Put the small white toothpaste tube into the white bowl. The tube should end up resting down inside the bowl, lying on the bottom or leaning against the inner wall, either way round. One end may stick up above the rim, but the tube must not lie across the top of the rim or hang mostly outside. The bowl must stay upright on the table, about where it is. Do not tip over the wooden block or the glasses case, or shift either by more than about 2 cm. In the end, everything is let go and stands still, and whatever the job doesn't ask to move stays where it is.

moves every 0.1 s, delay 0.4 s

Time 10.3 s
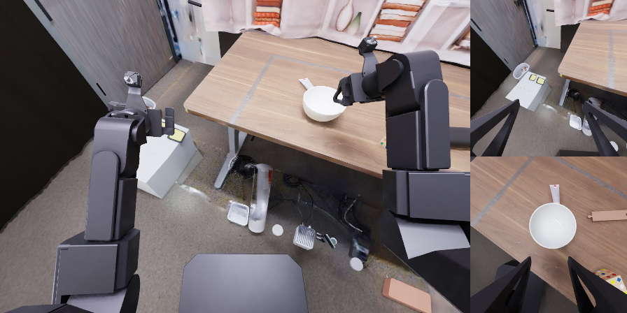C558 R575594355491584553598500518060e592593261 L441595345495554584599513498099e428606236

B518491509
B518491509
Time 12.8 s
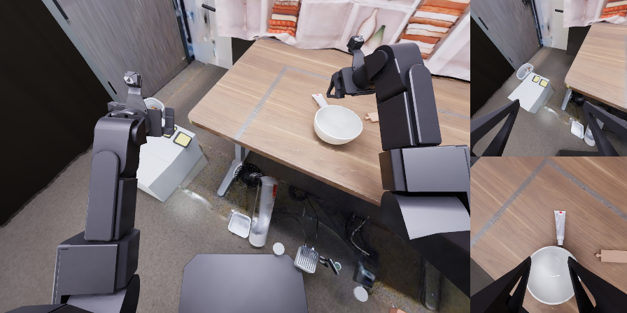C558 R574599366489589545598502520060e593586271 L441595345495554584599513498099e428606236

R502517516493500499500e497478522
R495512509495499500500e499485514
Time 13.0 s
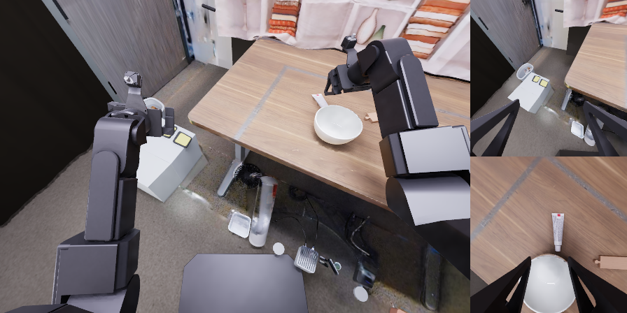C558 R576602372491591540598501520060e594581277 L441595345495554584599513498099e428606236

R498510507497499499500
R500510506
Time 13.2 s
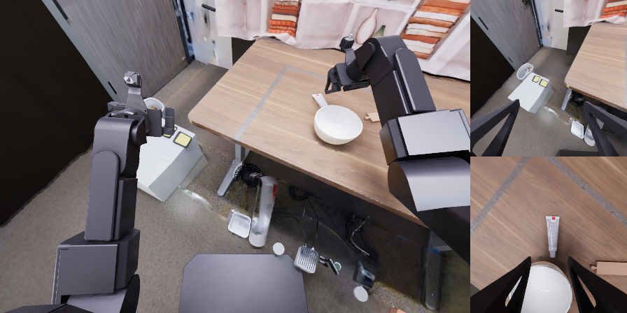C558 R579606377493593536598500519060e594576282 L441595345495554584599513498099e428606236

R500510506498500500500
R497508506
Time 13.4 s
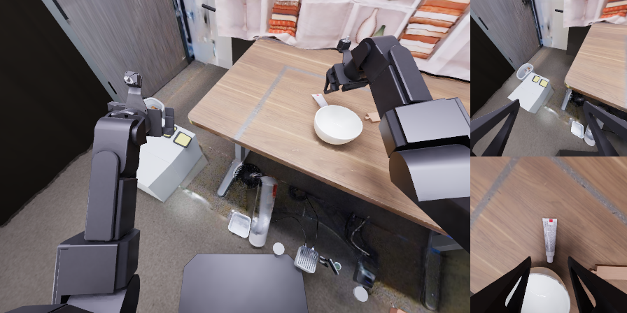C558 R579609380493594532598501519060e594573286 L441595345495554584599513498099e428606236

R495506506498500500500
R494506505
